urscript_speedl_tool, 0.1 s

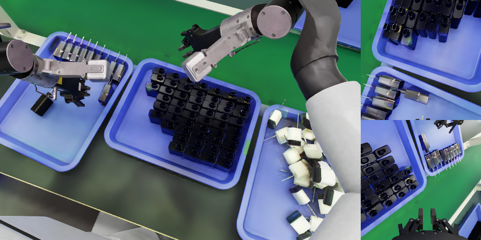R 17 551 386, -63 75 21, -54 -62 57, 13. L -258 658 329, 26 95 20, -1 21 -98, 11. Camera 763, 0 94 35, 100 0 0

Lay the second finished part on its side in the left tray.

speedl(in_tool([-0.002, 0.002, -0.010, 0.00, 0.00, 0.00]), a=5) # right
rq_move(204) # right
speedl(in_tool([-0.055, -0.005, 0.012, -0.04, -0.22, -0.69]), a=5) # left
rq_move(255) # left
